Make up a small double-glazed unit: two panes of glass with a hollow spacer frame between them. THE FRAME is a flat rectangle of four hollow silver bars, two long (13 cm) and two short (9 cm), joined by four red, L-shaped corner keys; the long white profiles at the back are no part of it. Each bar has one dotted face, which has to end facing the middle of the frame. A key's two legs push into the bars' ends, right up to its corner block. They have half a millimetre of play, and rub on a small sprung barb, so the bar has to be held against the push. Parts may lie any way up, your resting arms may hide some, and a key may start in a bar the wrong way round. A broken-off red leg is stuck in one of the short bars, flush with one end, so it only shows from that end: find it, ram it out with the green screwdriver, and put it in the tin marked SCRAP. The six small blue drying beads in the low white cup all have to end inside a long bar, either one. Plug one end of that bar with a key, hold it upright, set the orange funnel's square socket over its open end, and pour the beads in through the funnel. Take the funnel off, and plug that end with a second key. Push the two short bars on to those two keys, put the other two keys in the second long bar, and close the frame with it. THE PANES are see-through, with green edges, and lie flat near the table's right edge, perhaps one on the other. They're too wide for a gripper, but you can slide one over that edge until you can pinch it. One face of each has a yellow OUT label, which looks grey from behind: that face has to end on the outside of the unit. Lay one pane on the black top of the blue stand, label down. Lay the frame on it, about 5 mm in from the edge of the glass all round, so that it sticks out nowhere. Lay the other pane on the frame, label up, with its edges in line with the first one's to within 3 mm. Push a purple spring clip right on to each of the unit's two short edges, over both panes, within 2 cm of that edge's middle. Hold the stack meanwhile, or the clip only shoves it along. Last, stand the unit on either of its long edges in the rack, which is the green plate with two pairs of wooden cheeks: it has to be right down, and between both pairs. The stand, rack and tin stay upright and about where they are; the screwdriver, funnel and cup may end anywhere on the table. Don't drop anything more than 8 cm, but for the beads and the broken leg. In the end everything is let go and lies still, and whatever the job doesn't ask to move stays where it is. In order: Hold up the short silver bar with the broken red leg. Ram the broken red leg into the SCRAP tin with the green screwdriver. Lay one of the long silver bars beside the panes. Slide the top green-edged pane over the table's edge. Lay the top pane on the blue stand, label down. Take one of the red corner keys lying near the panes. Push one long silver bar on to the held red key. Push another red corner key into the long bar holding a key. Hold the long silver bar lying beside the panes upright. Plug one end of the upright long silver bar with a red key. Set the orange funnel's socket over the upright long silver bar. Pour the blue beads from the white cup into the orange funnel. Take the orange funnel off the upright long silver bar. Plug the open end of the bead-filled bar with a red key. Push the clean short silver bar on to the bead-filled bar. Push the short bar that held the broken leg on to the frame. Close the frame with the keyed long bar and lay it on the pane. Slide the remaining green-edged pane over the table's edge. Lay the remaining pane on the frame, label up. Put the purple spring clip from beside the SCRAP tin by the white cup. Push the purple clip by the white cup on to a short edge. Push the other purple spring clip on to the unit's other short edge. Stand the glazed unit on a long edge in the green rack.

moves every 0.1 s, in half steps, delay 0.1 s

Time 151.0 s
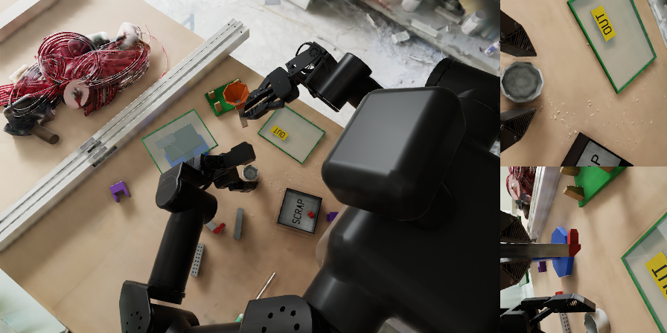C574 R494710348422554467534492406018e609689322 L503740312554582519532501405065e463665217

hold
R497502500 L492488496
L485478494
R496504498504500499490 L471456493
R495504497506502498490 L461440491501498502500
R495502497 L466452494
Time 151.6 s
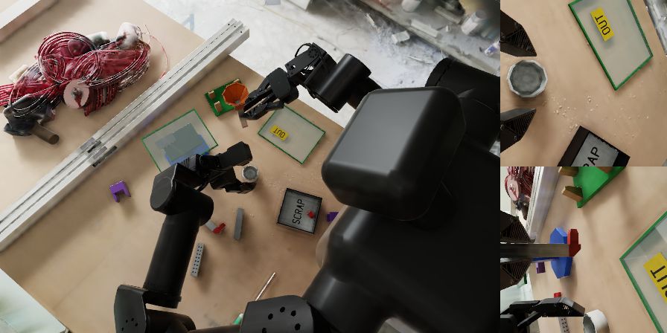C574 R494711348422554468533492406018e609689322 L501736310554582518532500405065e462663215

R495502497504500499490 L471450490507498505500
R494504499507502499490 L473440486509498505500
R495506497507502499490 L467434486508496506500
R495508494507502499490 L467434491509496508523
